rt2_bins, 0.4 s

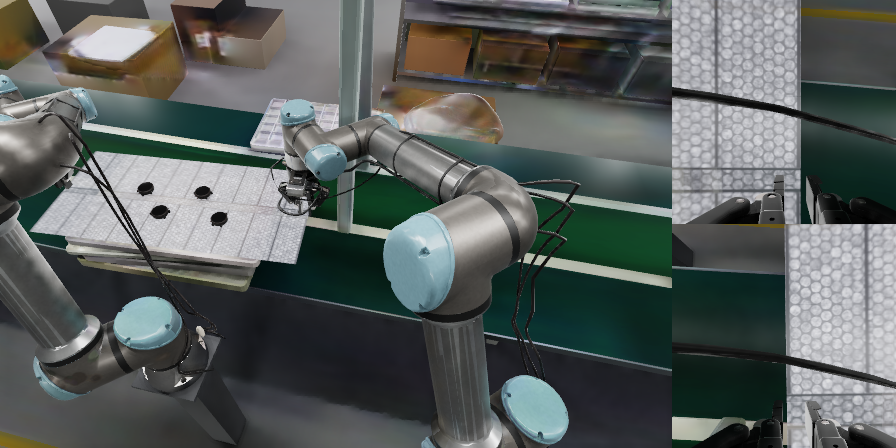R 413 160 171, 0 0 -100, -6 100 0, 21. L 361 875 171, 0 0 -100, -7 100 0, 21. Camera -295 -83 978, 64 14 -76, 22 -98 0

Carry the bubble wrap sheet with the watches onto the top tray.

0 107 127 181 128 128 128 0 108 127 181 128 128 128 1
